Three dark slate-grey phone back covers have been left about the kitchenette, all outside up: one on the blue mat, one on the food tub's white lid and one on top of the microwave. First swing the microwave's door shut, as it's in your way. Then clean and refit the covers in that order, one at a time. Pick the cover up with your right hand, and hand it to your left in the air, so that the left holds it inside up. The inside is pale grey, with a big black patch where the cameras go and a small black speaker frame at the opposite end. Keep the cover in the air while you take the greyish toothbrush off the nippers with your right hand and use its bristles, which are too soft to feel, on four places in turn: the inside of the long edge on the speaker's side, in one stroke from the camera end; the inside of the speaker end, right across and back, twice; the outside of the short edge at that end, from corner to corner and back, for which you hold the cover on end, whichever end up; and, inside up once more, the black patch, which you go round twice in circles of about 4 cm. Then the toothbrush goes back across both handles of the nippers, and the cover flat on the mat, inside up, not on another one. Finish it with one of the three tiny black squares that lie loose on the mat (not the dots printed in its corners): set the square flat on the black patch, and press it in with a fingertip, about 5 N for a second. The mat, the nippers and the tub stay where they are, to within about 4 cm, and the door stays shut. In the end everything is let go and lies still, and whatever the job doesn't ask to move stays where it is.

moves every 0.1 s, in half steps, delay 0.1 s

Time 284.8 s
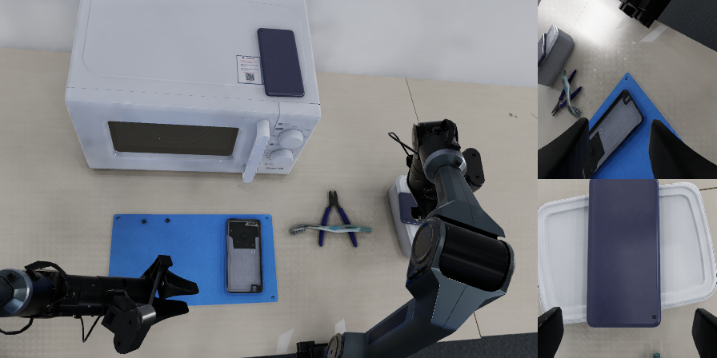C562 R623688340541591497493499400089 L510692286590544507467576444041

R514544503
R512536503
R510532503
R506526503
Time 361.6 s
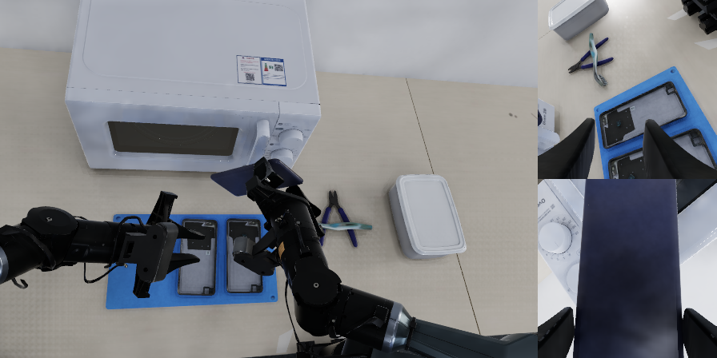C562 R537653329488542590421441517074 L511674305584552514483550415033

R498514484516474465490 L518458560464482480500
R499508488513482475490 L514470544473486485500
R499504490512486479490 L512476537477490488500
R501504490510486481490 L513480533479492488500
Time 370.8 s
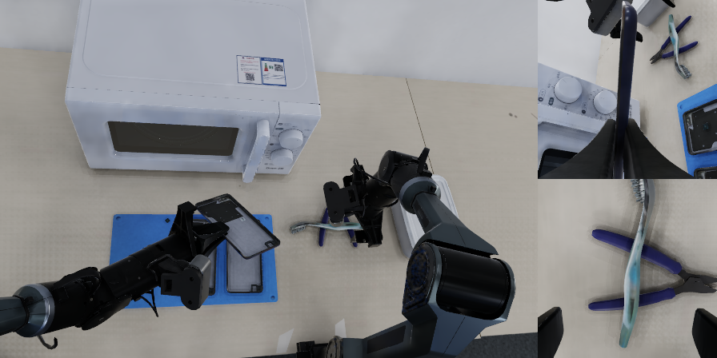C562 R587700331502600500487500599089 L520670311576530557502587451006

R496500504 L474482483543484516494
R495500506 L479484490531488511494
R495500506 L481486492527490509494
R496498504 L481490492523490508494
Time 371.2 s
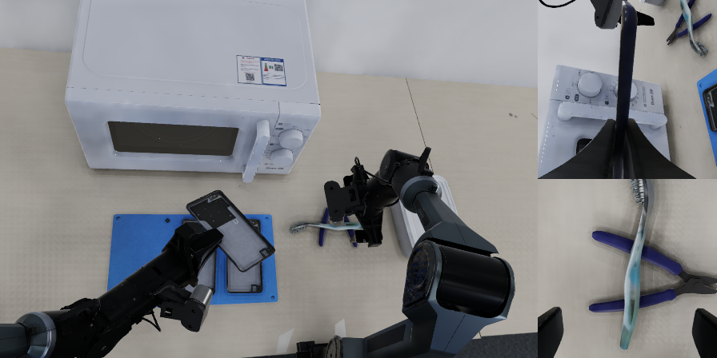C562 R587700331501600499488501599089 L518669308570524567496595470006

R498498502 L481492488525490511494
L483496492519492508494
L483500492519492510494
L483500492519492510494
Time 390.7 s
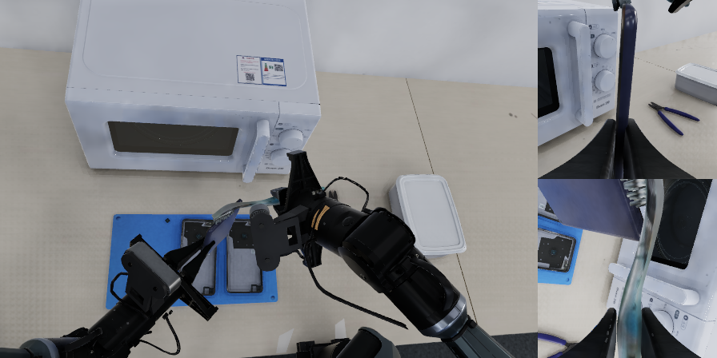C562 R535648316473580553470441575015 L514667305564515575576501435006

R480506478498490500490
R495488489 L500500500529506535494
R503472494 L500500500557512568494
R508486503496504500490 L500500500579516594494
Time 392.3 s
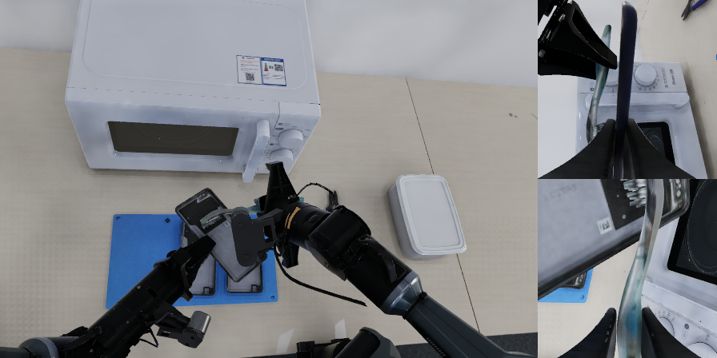C562 R533667321475584548473447580015 L515667304564516575489599489006

R460504500498492502490
R457500512
R465498527500502502490
R476500534500506502490
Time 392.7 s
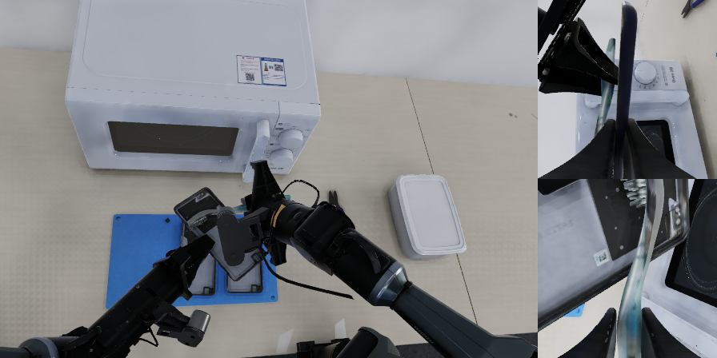C562 R527669322473585546470447579015 L514667305564516576489599489006

R499504534500510500490
R513506533498514500490
R532506525498516500490
R545506517498518498490
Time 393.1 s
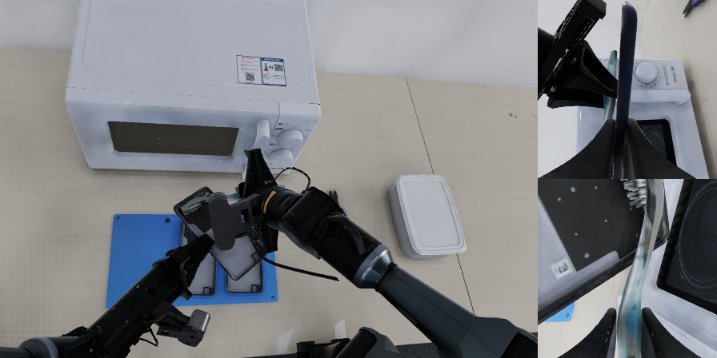C562 R526669327476585547473447581015 L514667305563515576489599489006

R548506499498514500490
R552506483498510500490
R544506466
R533504457498498500490
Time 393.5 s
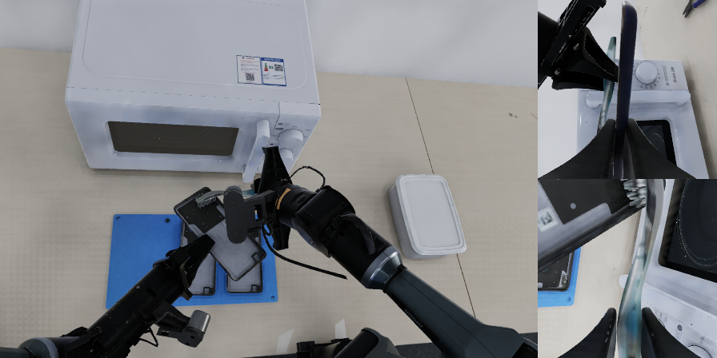C562 R532669328479584549478447582015 L514667305564515576489599489006

R513504455498492500490
R497504453496488500490
R478504464496486500490
R465502470496486502490
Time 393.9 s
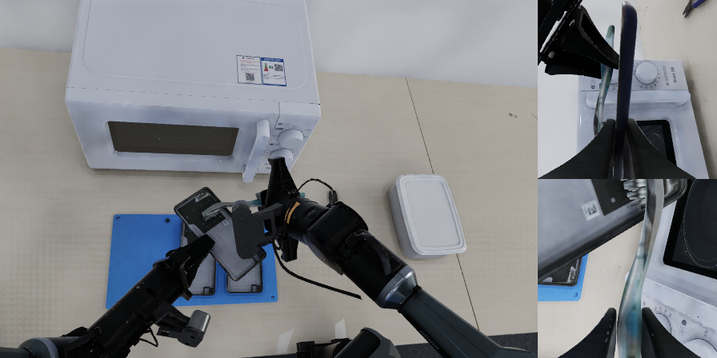C562 R534668324477583550475445580015 L514667305564515576489599489006

R461502488496492500490
R459500504496496500490
R468502519496504502490
R481504528498506500490
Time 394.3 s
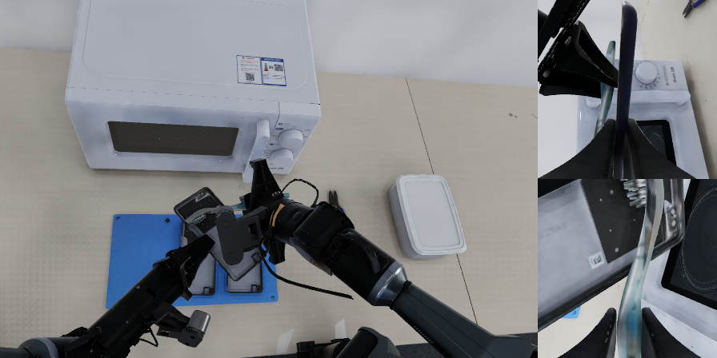C562 R526668322473584547470446579015 L514667305564515576489599489006

R501506532498512500490
R515506534498514500490
R532506525498516500490
R543506516498516498490
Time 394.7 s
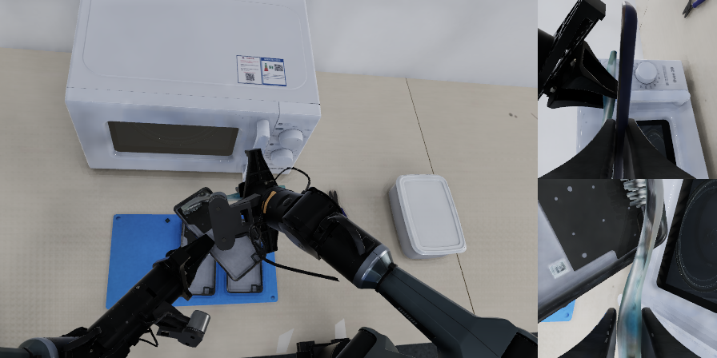C562 R526669327476585547473447581015 L514667305564515576489599489006

R548506499498512498490
R552508483498510500490
R544506466498504500490
R533504457498498500490
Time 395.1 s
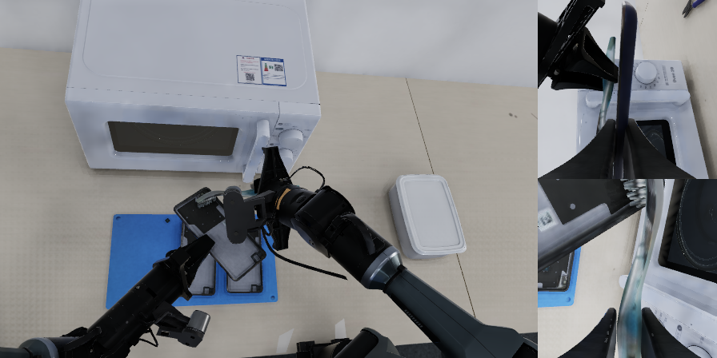C562 R533669328479584549478447582015 L514667305564515576489599489006

R511502455498492500490
R497504455496488500490
R478504464496488500490
R467502470496488502490
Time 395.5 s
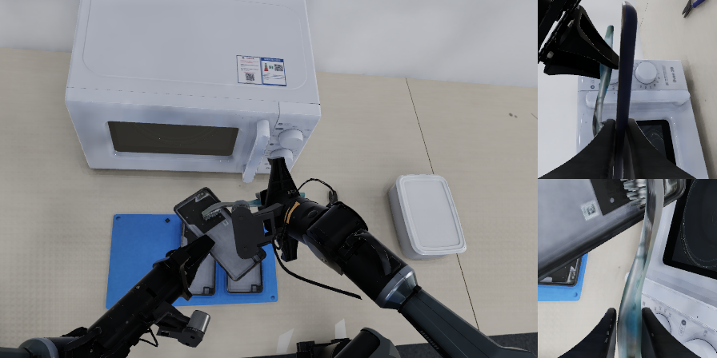C562 R533668323476583550474445580015 L514667305564515576489599489006

R461502486496492502490
R459502504
R471488513
R482476516
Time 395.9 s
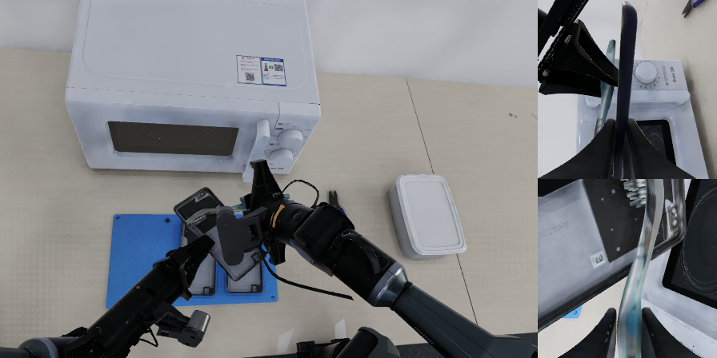C562 R527668322473584547470446579015 L514667305564515576489599489006

R495476512
R504482502496504498490
R510488497494504497490
R512488497494504499490
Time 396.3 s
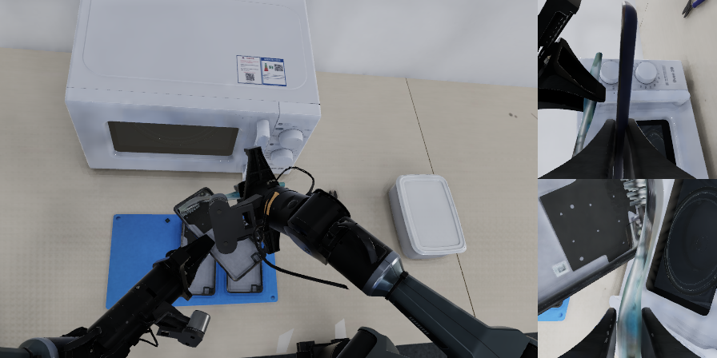C562 R524663325472583549471445578015 L514667305564515576489599489006

R513488495494504499490
R511488495494504499490
R511486495494504501490
R511486495494504501490
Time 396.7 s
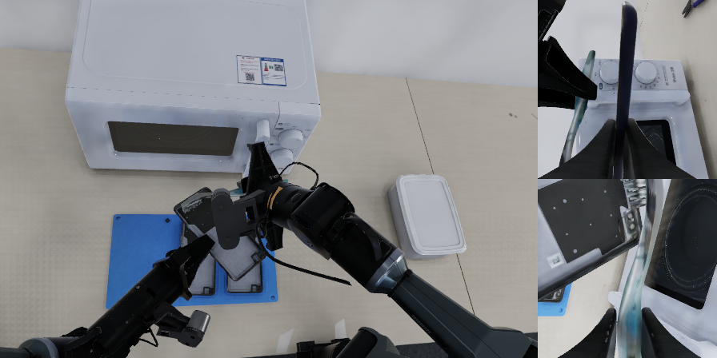C562 R525661325473584548471446579015 L514667305564515576489599489006

R509490493
R509496493
R507500493
R507500493
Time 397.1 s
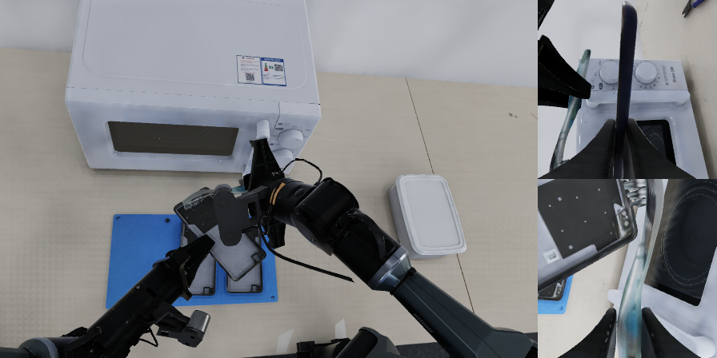C562 R525660326473584547472446579015 L514667305564515576489599489006

R507500493
R507500493
R505498492
R502498496
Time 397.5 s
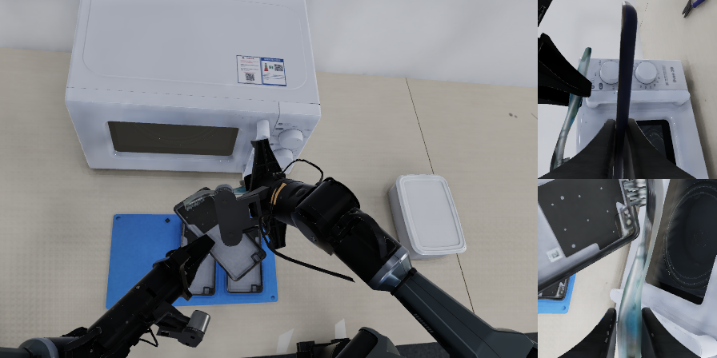C562 R526660325473584547472447580015 L514667305563515576489599489006

hold
hold
hold
R515502508498504500490 L491510505500506502494
R529506515494508497490 L481522508499512506494
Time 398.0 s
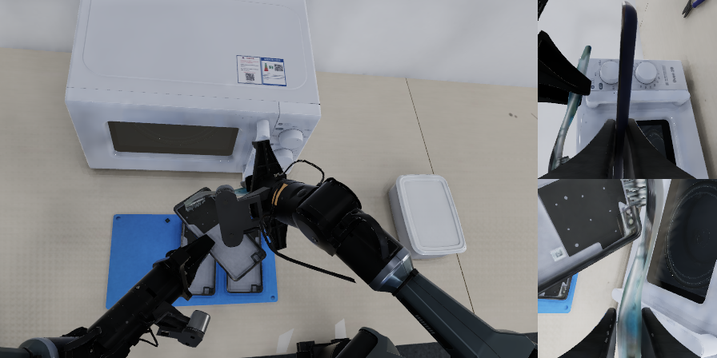C562 R526660325474585546473448581015 L514667305564515576489599489006

R548512525490512497490 L467538513497520512494
R559518528486514497490 L461546512495528514494
R567530529482514494490 L455552509492532517494
R570538525481514494490 L451552505490534517494
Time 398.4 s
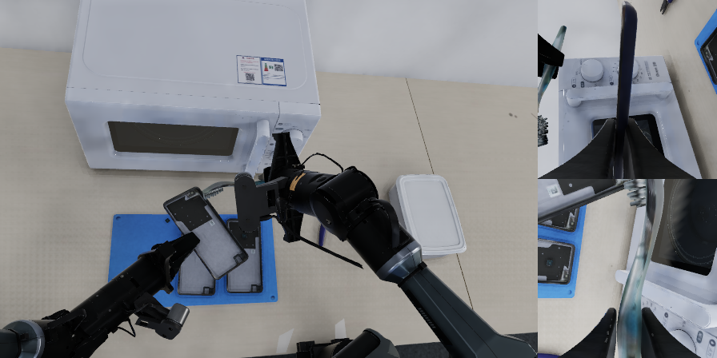C562 R533660328477586545479451584015 L509673307568520571481598490006

R568548519479512492490 L450554501490534519494
R567554513479510490490 L448554499490534519494
R566562505477506490490 L446556497490534519494
R565570497475506487490 L444562496490534521494
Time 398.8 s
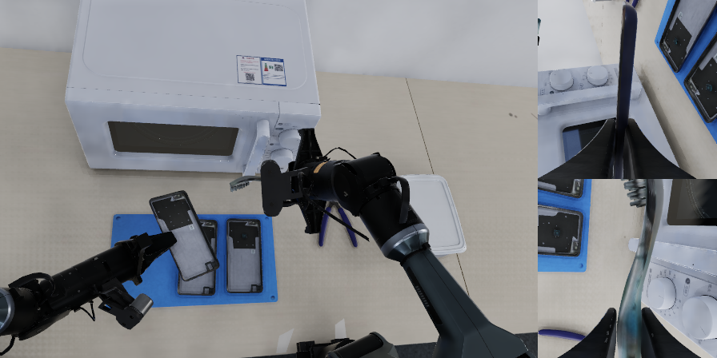C562 R546666333484591537485460591015 L498683309577532555468594490006

R563578490475504487490 L442564494488534523494
R564580486475504487490 L440562494488534523494
R564580484475502487490 L438560498488532521494
R562578486475502487490 L436560501490532521494
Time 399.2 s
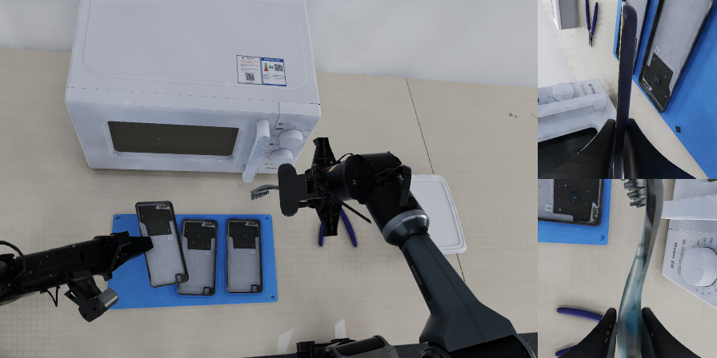C562 R557676333491596527486472595015 L488693309581544538456589492006

R561576490477502488490 L441562502492528519494
R561576492477502488490 L447566503492524517494
R563576494477500488490 L464564502495514512494
R565576497477500488490 L476562502499508508494
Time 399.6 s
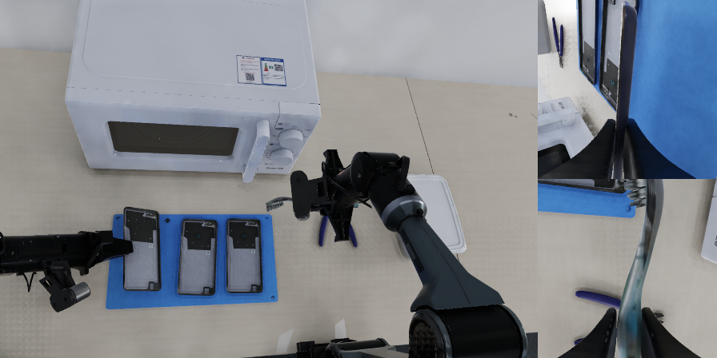C562 R567686332497599515488485598015 L480703309582552523447585494006

R567576497477500486490 L486548503501504506494
R567576497477500486490 L493532507
R565574497477498488490 L495514512
R562570500479498488490 L495508512
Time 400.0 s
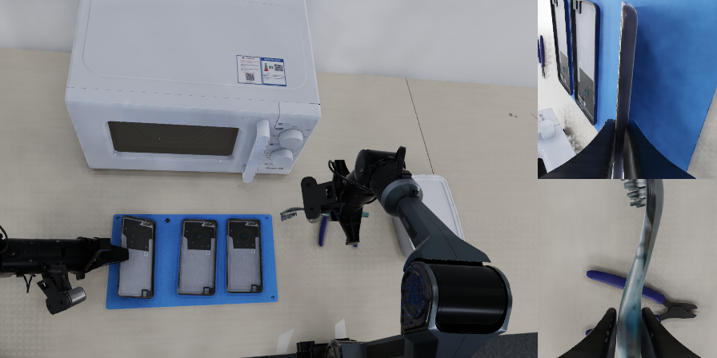C562 R576696331502600504489497599015 L478710308581555519445583496006

R544548502487498493490 L493508509
R534546501491498493490 L493506509
R528546501492496495490 L493506509
R526548501492496495490 L493506509
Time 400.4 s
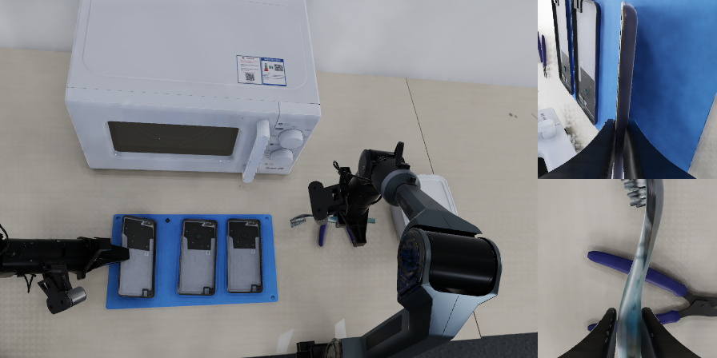C562 R584706331506600494490507599015 L478710308582554520446584496006

R520536500494496495490 L493506509
R514532499496496496490 L493506509
R510530499 L495506508
R508530497 L495506506
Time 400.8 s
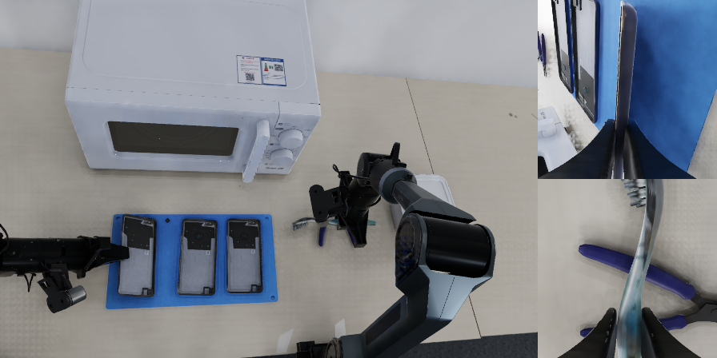C562 R586711332507599492490508599015 L478710309582554520446584497006

R507530495 L496504502
R505530490 L496504500
R505524488 L498504500
R505526486 L498504500
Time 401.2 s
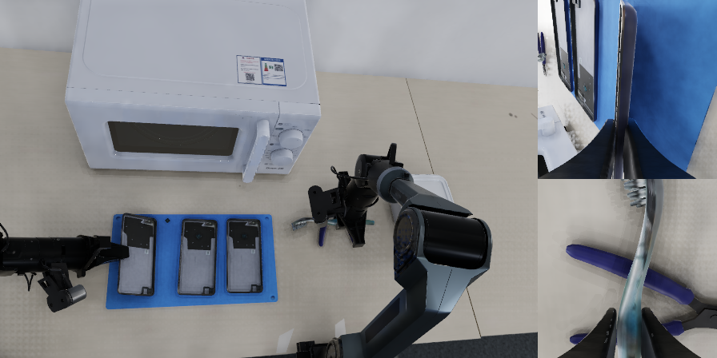C562 R586713333508599493489507599015 L478710309582554521446584497006

R503528486494498499490 L498504500
R504526484 L498504500
R504520484
R504516484
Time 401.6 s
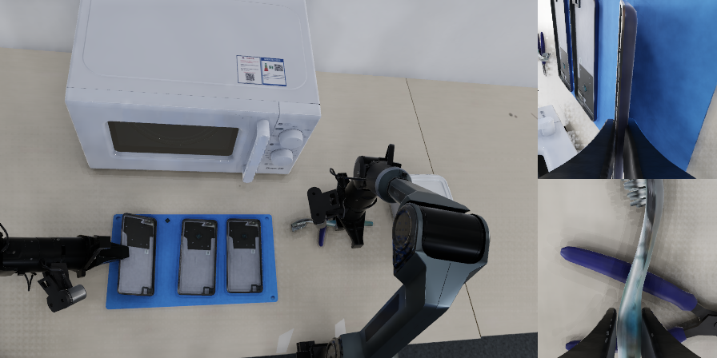C562 R587715333508599493489508599015 L478710309582554521446584497006

R504514484
R504514484
R502514484
R501510488
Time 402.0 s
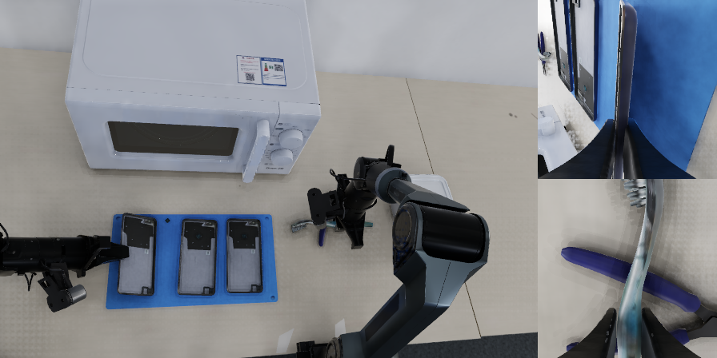C562 R587716332507599492489508599015 L478710309582554521446584497006

R501506494
hold
hold
hold
R500502498500500498517 L500500500500500500536
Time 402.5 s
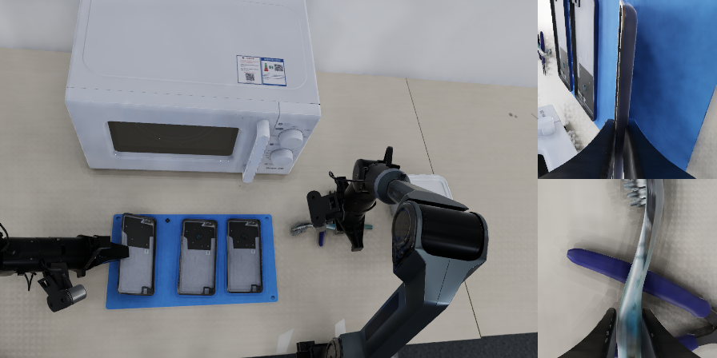C562 R587717331508599491489510599015 L478710309582554521445584497006

R500500498500500500517 L500500500500500500536
R500500498500500500512 L502494498500502496526
L508486497503504492507
L510486497503504492500
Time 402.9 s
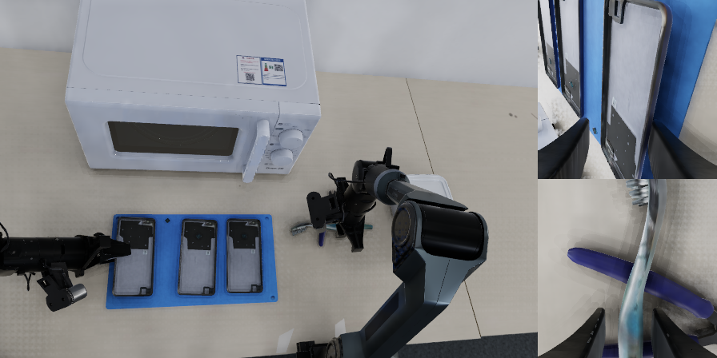C562 R587717331508599491488510599031 L476712310579557522442581494040

L511488495503504494500
L509490495501504494500
L502494496
R498496502 L500496496
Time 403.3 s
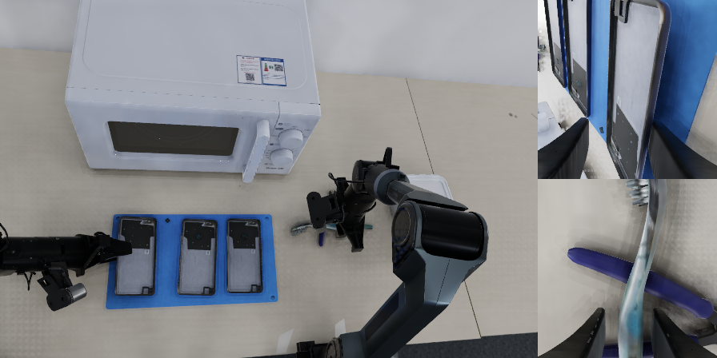C562 R587717331508599491488510599031 L477711310581555522444583496041

R498482502 L486498497
R496468502 L476500498
R484450498500498500500 L460490496
R472436497500494500500 L450480493
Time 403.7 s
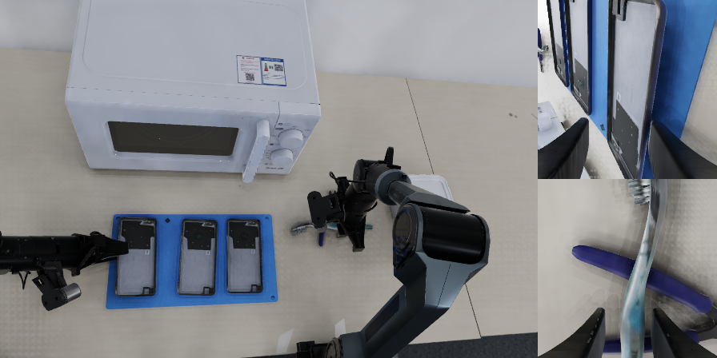C562 R587715331509599491488510599031 L474710310581554521445584496041

R452440493502490502500 L440464494501494506500
R439450488504488502500 L434452493503490510500
R453468489502492502500 L454468493501492508500
R448480479500492504500 L448480495502484516500
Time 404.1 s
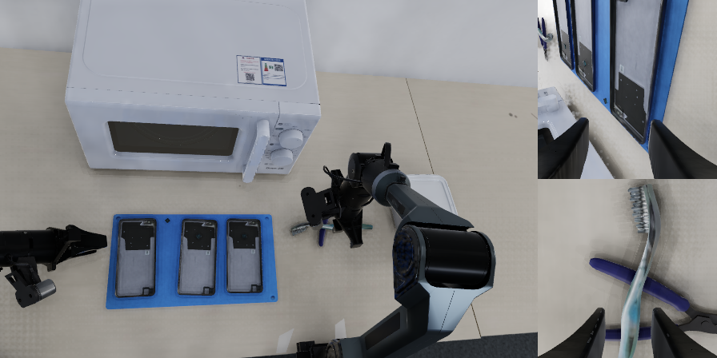C562 R581707331509599494482508598031 L466705311580554525444583498041

R439484472500488504500 L438484498506476523500
R425486464500486504500 L423484504509468529500
R419490464502484504500 L419486506511466531500
R419494464502486504500 L419488508511464531500
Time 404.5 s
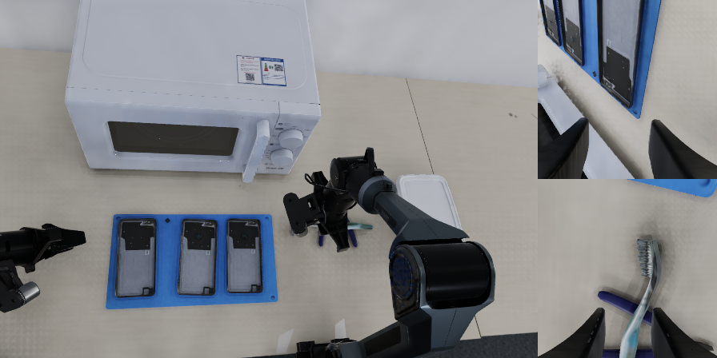C562 R570704327508600496473506596031 L456700311570561537436576495041

R421496466502486504500 L417488508511464531500
R419498470504484504500 L417486508511462529500
R418500474503484506500 L417484508511462529500
R416500479503484506500 L427488507510466523500
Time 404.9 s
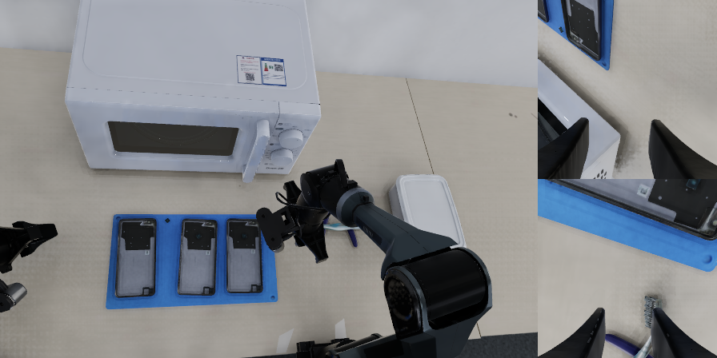C562 R559704321508600496464506593031 L445697313554567551426567490041

R415498483505486507500 L437490504508470519500
R415496489503486506500 L460496502505480513500
R412496499503486506500 L476500500501488508500
R409494509502486504500 L486502497500492504500
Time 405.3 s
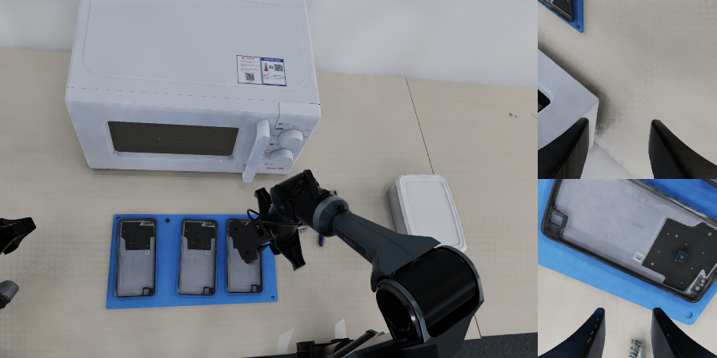C562 R544704317506600499454504588031 L435695314538568562421559483041

R408494513502488504500 L490502497500492504500
R412494515500488504500 L492502497500494504500
R416494516498490504500 L492504497500494502500
R416496518498490502500 L494502497
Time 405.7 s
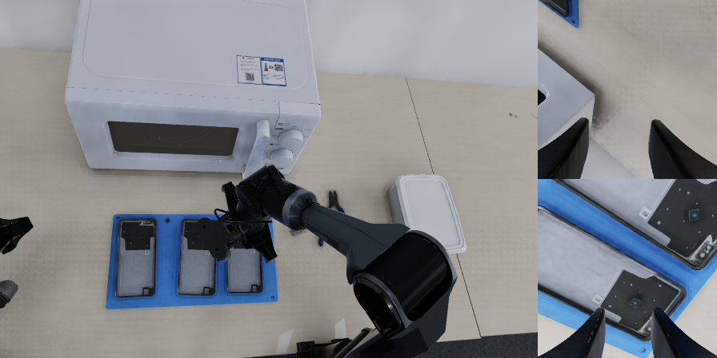C562 R530704320503600501446501584031 L434695314536569563421558481041

R416496520498490502500
R418498520498490502500
R418498520496490502500
R420498520496490502500
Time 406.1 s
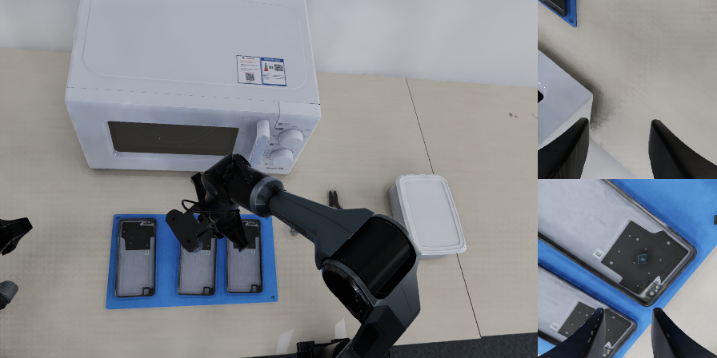C562 R516704324502600501440501580031 L434695314535569563421558481041

R424496518498490502500
R445496510498492502500
R453496507498494502500
R459496506498494502500
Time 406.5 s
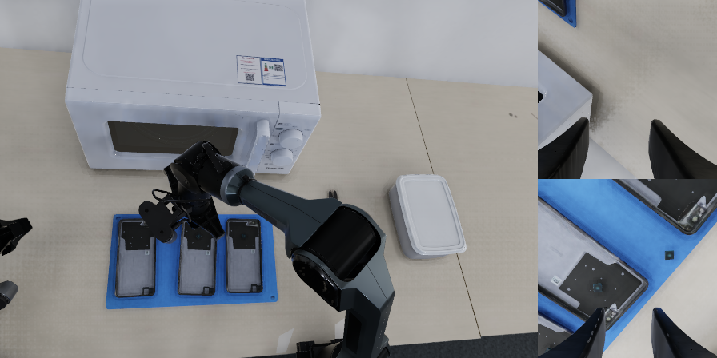C562 R505705327501600501437500577031 L434695314535569563421558480041

R459496506498494502500
R463496504498494502500
R474496501498494502500
R478496500
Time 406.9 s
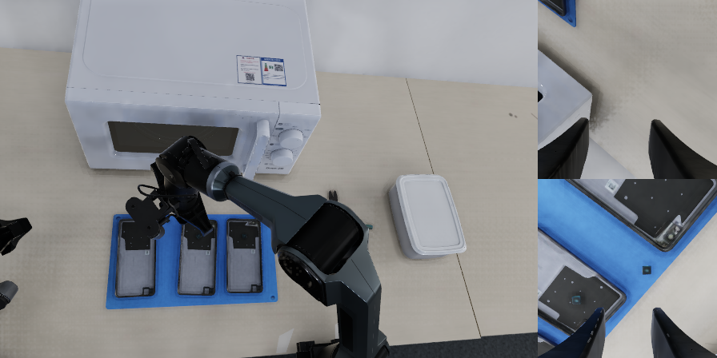C562 R499705329500600501435500576031 L434695314535569563421558480041

R478494500
R476494500500496502500
R476494500
R478494500498496502500
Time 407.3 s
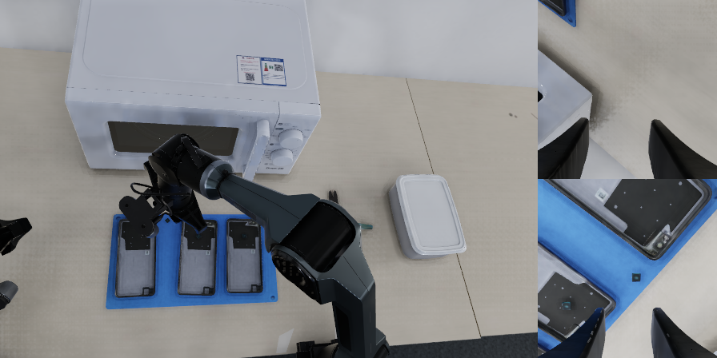C562 R496705330500600501433499575031 L434695314535569564421558480041

R484496498
R490496497
R492496495
R492494497
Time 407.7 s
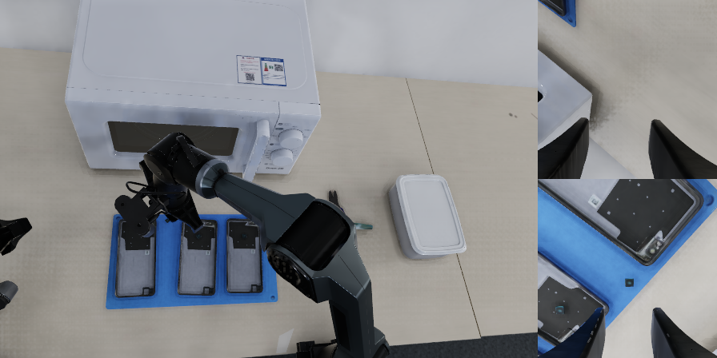C562 R495705330500600500433499574031 L434695314535569564421558480041

R492494497
R494496497
hold
hold
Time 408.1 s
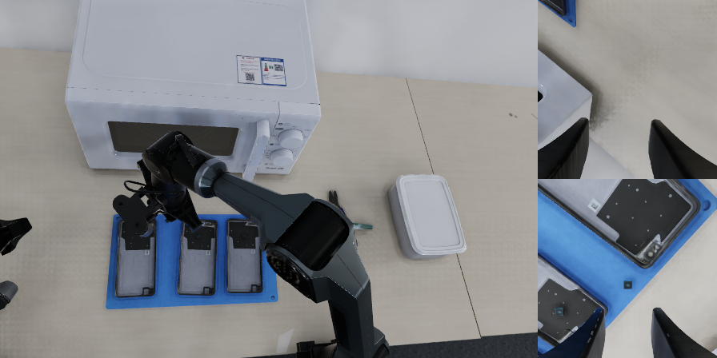C562 R494704330499600500432500574031 L434695314535569564421558480041

hold
hold
R500514500502498500490
R498530500502498500490
R498544500502498500495
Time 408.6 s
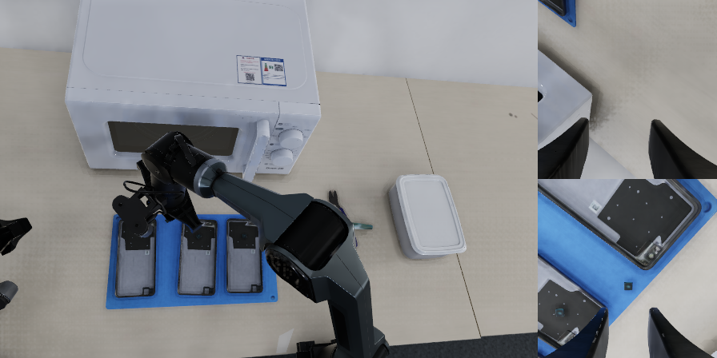C562 R494705329500600499432500573024 L434695314535569564421558480041

R500550500
R500546502
R500536502
R502530502
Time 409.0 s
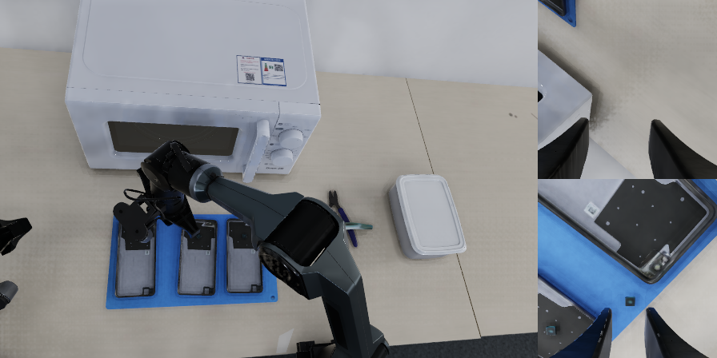C562 R494711329500600499432501573021 L434695314535569564421558480041

R502526502
R502524502
R502524502
R502518500
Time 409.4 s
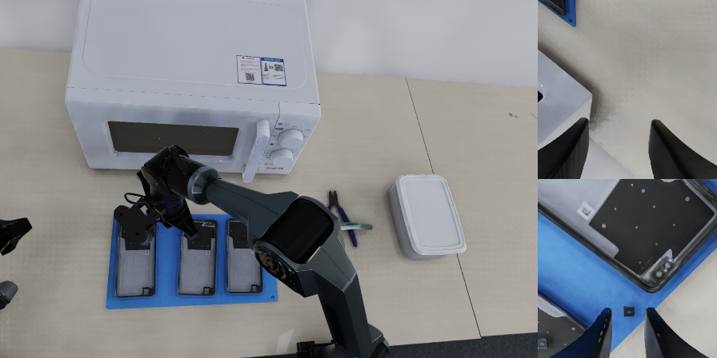C562 R493715329500600499432500573021 L434695314535569564421558480041

R504518500
R504518500
R504516502
R502512502
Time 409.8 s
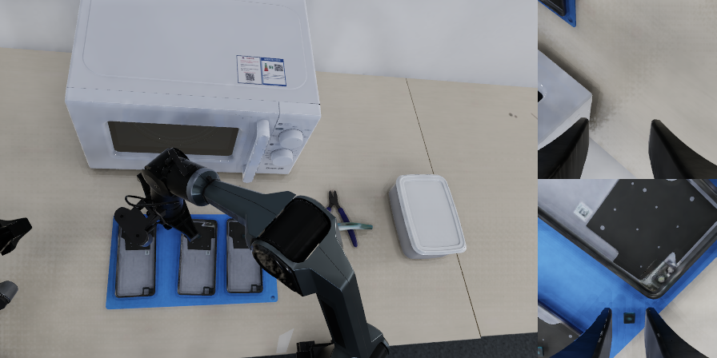C562 R493717329500600499432500573021 L434695314535569564421558480041

R504508502
R504506502
R502506502
R502506502
